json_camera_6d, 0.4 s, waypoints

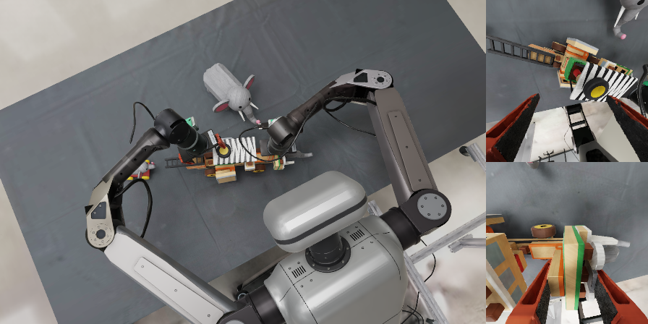R 106 -27 1197, 1 20 98, 100 -8 1, 47. L -102 -21 1079, 28 25 93, 88 -45 -14, 97. Camera 1281, 0 -21 -98
{"right": {"position": [0.106, -0.027, 1.197], "rotation": [-0.083, -0.976, 0.199, 0.996, -0.084, 0.007], "gripper": 0.047}, "left": {"position": [-0.102, -0.021, 1.079], "rotation": [-0.380, -0.856, 0.350, 0.881, -0.450, -0.143], "gripper": 0.097}}

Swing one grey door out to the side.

{"right": {"position": [0.090, -0.025, 1.197], "rotation": [-0.078, -0.977, 0.199, 0.997, -0.078, 0.007], "gripper": 0.034}, "left": {"position": [-0.115, -0.029, 1.088], "rotation": [-0.455, -0.742, 0.493, 0.711, -0.636, -0.300], "gripper": 0.099}}
